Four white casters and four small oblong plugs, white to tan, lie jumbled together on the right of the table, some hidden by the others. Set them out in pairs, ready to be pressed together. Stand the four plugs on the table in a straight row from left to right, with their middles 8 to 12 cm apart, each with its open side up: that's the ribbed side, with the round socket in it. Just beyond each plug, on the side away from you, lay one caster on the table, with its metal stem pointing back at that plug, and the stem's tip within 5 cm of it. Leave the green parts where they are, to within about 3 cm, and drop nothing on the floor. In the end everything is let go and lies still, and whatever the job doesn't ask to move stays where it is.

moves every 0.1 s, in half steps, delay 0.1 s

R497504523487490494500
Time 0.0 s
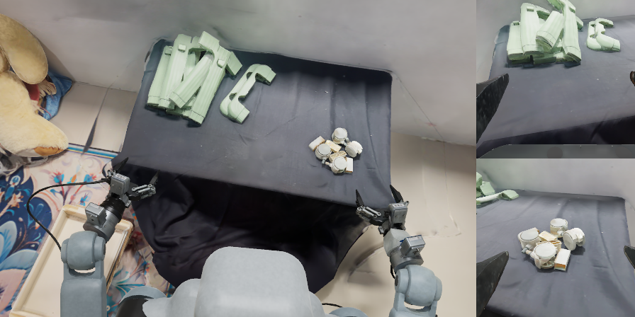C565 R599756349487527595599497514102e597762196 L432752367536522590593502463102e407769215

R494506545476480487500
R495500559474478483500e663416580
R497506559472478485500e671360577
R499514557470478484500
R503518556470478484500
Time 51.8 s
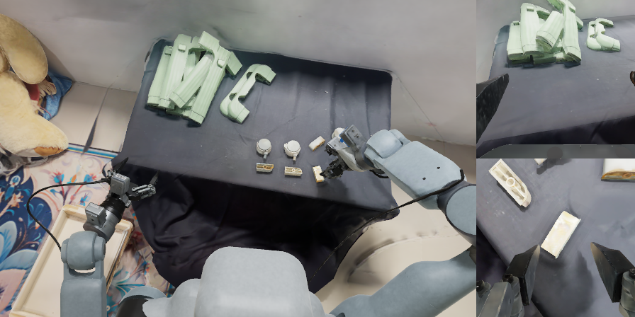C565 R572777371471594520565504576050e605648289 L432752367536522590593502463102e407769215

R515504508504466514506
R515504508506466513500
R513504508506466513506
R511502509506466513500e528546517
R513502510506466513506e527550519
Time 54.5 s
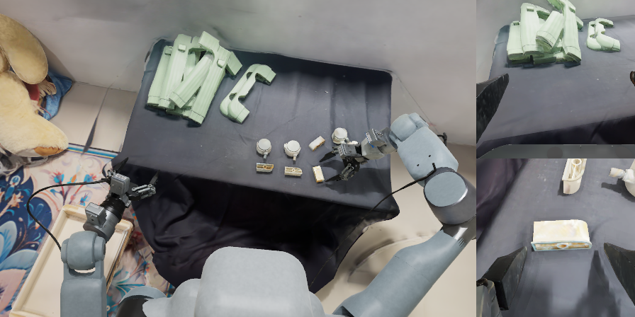C565 R571789372435575488481499598072e614684307 L432752367536522590593502463102e407769215

R488506502
R488504502500500502473
R496502501500500502473
R498500500500500500480
R500500500500500500490
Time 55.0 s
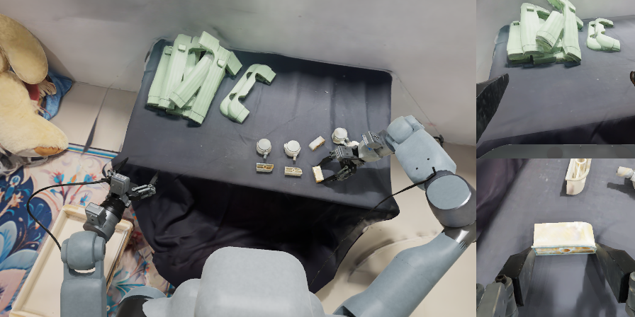C565 R570790372434574488481499598056e615685306 L432752367536522590593502463102e407769215

R500500500500500500490
R500498500500500500490
R500488500
R500476500
R500456502
R498444502
R498462502
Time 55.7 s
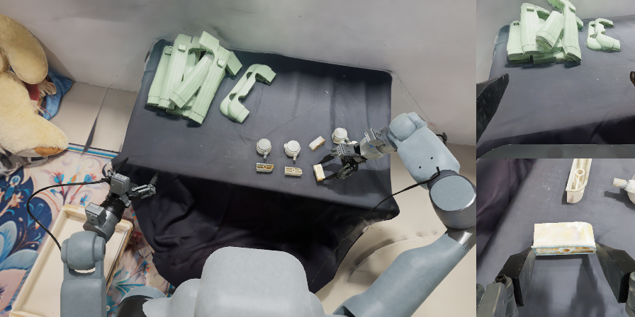C565 R570783372434575488481499598056e616683305 L432752367536522590593502463102e407769215

R498486500e509500491
Re509506493
hold
hold
hold
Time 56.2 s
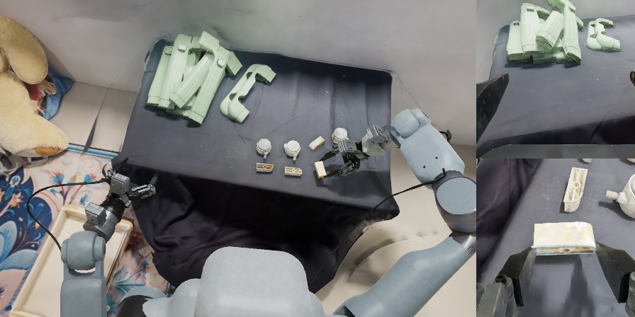C565 R570781372434574488481499598056e616680303 L432752367536522590593502463102e407769215

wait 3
R478494503511490493490
R458488505520480483490
R439474508524476481490
R440476506524476481490
R442480501524476481490
R442482501524474481490e479458495
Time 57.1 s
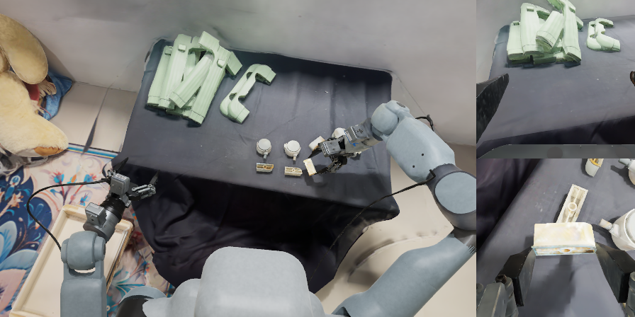C565 R558778374450586494462485591056e611670303 L432752367536522590593502463102e407769215

R442482501524474481490e477462497
R438482506524476481490
R438482504524476481490
R440486504524476481490
R442488503524476481490
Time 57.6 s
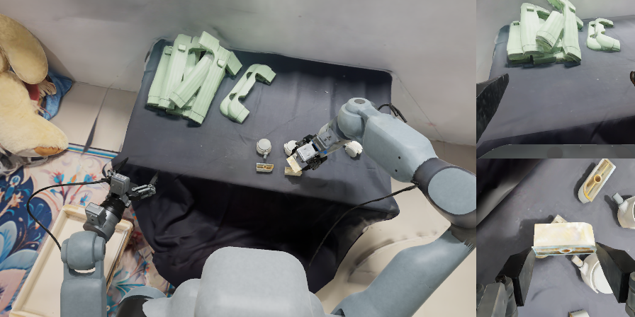C565 R545775376467594504440476577056e603659303 L432752367536522590593502463102e407769215

R442490503524474481490
R442490503524474479490
R442490503524476479490
R440492504524476481490e457476508
R442494503522474481490e459482509
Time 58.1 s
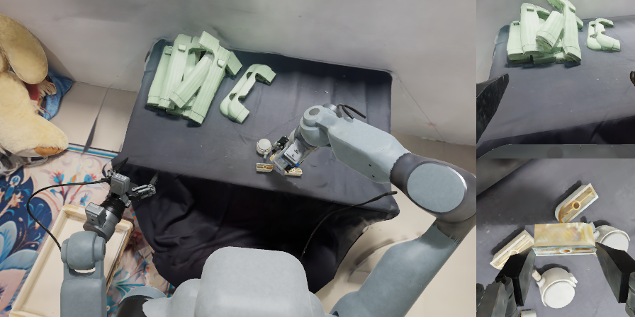C565 R532773378484597520421475557056e590651305 L432752367536522590593502463102e407769215

R440496502522474481490
R440496504524476481490
R442498503524476481490
R442500503524474481490e462502519
R442500503524474479490e469514524
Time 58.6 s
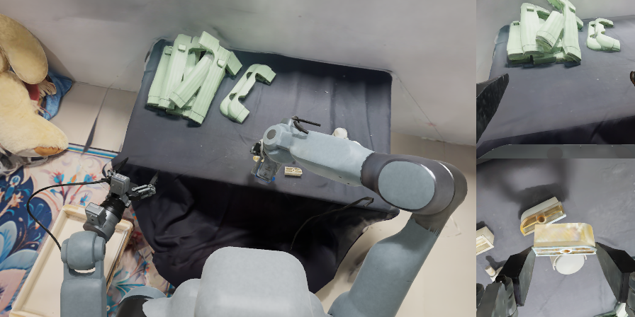C565 R518773380495592538407481533056e577648308 L432752367536522590593502463102e407769215

R439506500522476481490
R439508500522476481490
R444510501522476481490e451518526
R446518503522478481490e460534535
R451532498516482486490
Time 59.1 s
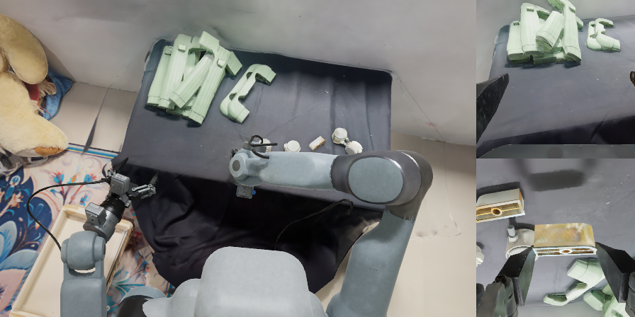C565 R505774382501583556401494511056e567651314 L432752367536522590593502463102e407769215

R465530494509486489490
R486526500503494494490e504540528
R497526504e528550531
R496528499
R496520499
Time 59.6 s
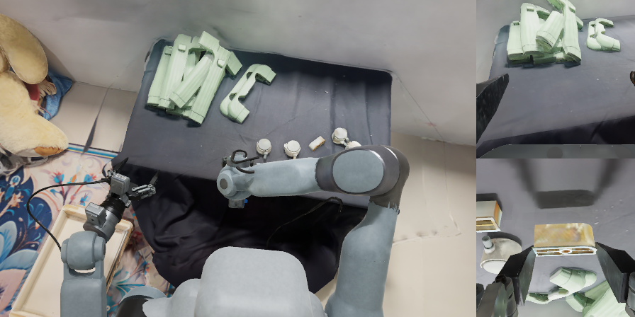C565 R501782381502580559400499505056e565660320 L432752367536522590593502463102e407769215

R499514504502498502490e524538517
R499514504e535548520
R498518496
R494516497
R498510500e520538514
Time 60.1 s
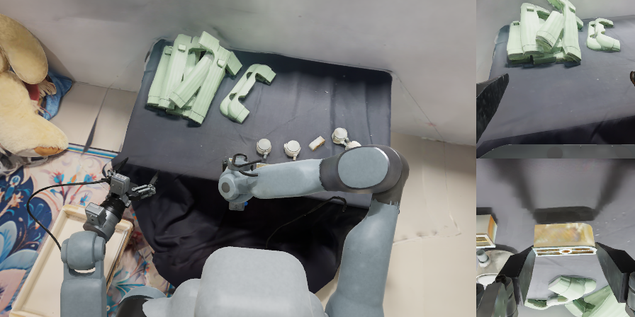C565 R501786381501580560400499504056e569668324 L432752367536522590593502463102e407769215

R498506502500500500514e522534511
R498504498498502500513
R496498502500500500511
hold
hold
